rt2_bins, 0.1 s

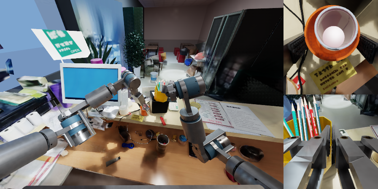R 622 -190 497, 85 -25 -47, -32 -95 -6, 2. L 603 -21 316, 26 -28 -92, -75 -66 -1, 69. Base. Camera 47 0 839, 83 0 -56, 0 -100 -1

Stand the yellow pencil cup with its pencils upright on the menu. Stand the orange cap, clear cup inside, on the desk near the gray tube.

0 128 128 128 128 128 128 255 128 128 128 128 128 128 107 128 128 128
